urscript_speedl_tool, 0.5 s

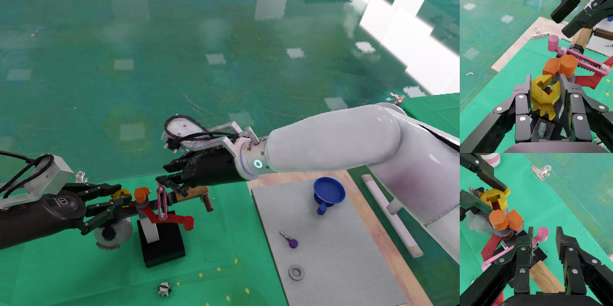R -101 500 364, -68 66 32, 37 -7 93, 28. L -189 518 319, 61 51 61, 71 0 -70, 33. Camera 763, 6 75 65, 100 -7 0

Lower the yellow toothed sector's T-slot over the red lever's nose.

speedl(in_tool([0.000, 0.000, 0.000, 0.00, 0.00, 0.00]), a=5) # right
rq_move(182) # right
speedl(in_tool([-0.015, 0.003, 0.011, 0.00, 0.00, 0.00]), a=5) # left
rq_move(179) # left
